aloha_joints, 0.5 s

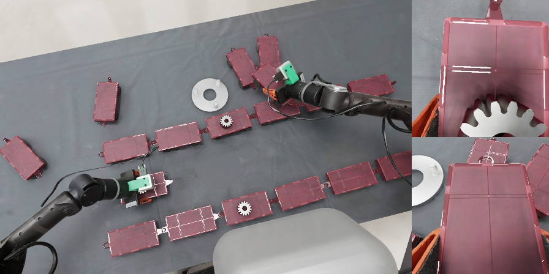R joints 23 127 -71 -55 -43 54, 564 -252 122, 69 30 -66, 39 -92 0, 75. L joints -14 121 -67 3 51 43, 356 250 33, -1 -48 -88, -100 1 1, 75. Camera 214 82 923, 28 -8 -96, -26 -97 0
[-0.247, 2.106, -1.164, 0.056, 0.885, 0.751, 0.76, 0.395, 2.220, -1.247, -0.963, -0.743, 0.950, 0.76]

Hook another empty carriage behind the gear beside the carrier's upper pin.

[-0.233, 2.108, -1.173, 0.048, 0.869, 0.768, 0.62, 0.374, 2.287, -1.057, -0.832, -0.677, 0.638, 0.62]
